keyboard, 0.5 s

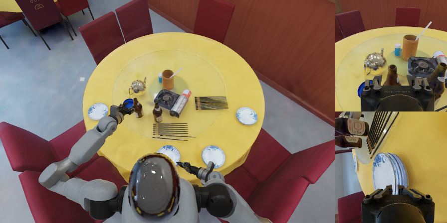R 51 1294 371, -71 51 48, 42 86 -29, 13. L -261 1088 721, 29 50 82, 95 -1 -33, 61. Camera 1352, -1 86 52, 100 1 0

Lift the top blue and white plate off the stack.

R> a6 f1 w5 x1 L> x1
